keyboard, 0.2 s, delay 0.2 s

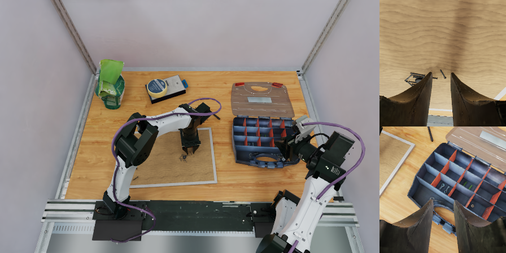R 310 744 359, -46 40 80, 87 -1 50, 29. L -14 947 413, -3 100 2, 99 3 12, 22. Camera 969, -2 87 49, 100 2 0

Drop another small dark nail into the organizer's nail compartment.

L> d1 x12
